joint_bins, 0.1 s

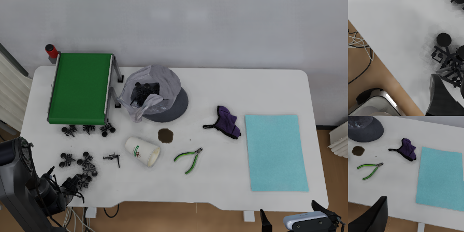R joints 2 -1 -25 4 70 -9, 90 -286 355, 75 9 -66, 16 -99 5, 125. L joints 21 123 -8 0 -42 -36, 176 371 73, 29 13 -95, 79 -59 16, 27. Camera 43 -4 1116, 37 0 -93, 0 -100 -1

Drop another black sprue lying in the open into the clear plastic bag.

128 128 128 128 128 128 255 128 133 124 128 126 128 57
